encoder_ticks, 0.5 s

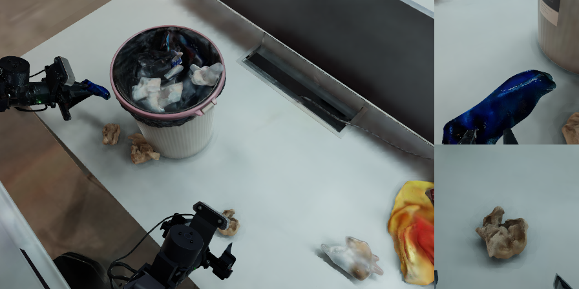R joints 10 83 44 -2 0 0, 391 -227 79, 70 13 -70, 18 -98 0, 87. L joints 1 83 32 23 12 13, 398 281 92, 86 -18 -48, -25 -96 -8, 17. Camera 269 -379 866, 32 35 -88, 74 -67 0
2160,2995,2544,2022,2050,2052,87,2061,2991,2410,2312,2186,2196,17

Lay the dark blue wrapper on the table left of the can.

2157,3000,2538,2031,2053,2052,88,2027,3238,2329,2668,2103,2153,0
